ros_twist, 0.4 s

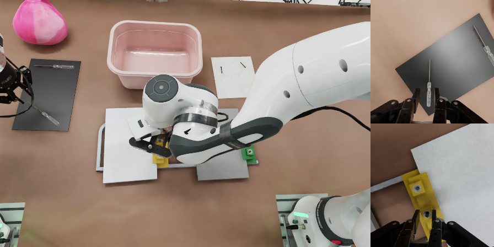R 272 -14 57, 0 0 -100, 34 94 0, 22. L 399 419 118, 0 0 -100, 80 -60 1, 27. Camera 10 -9 859, 37 -11 -92, -4 -99 10

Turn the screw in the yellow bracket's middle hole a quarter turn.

right_twist: {linear: {x: 0.000, y: 0.000, z: 0.000}, angular: {x: 0.00, y: 0.00, z: -0.01}}
right_gripper: {position: 0.000}
left_twist: {linear: {x: 0.000, y: 0.000, z: 0.000}, angular: {x: 0.00, y: 0.00, z: 0.00}}
left_gripper: {position: 0.027}
